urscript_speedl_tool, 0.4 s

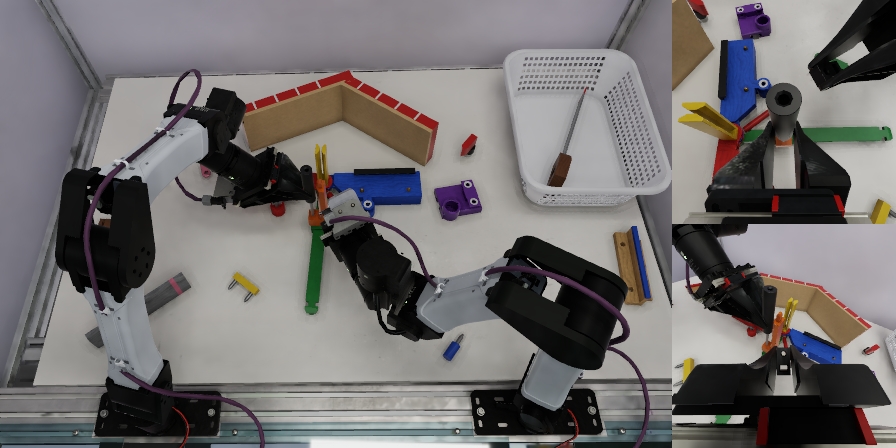R -22 795 482, -39 3 92, 90 -21 39, 20. L -84 807 529, 65 76 -5, -9 1 -100, 20. Camera 929, -3 87 50, 100 3 0

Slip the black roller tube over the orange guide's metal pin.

speedl(in_tool([0.000, 0.000, 0.000, 0.00, 0.00, 0.00]), a=5) # right
rq_move(255) # right
speedl(in_tool([-0.037, 0.001, 0.045, -0.01, -0.01, 0.01]), a=5) # left
rq_move(255) # left
